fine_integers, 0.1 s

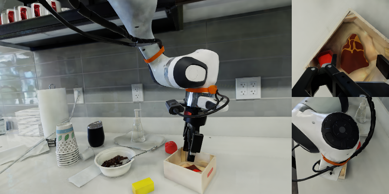R 478 -200 73, -9 19 -98, 92 40 -1, 64. Camera -17 -312 333, 88 46 -11, 46 -89 -7
47843,-20032,7320,-16153,-24749,-1603,6421

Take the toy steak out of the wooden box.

48056,-19815,4309,-15709,-25077,-1670,6448
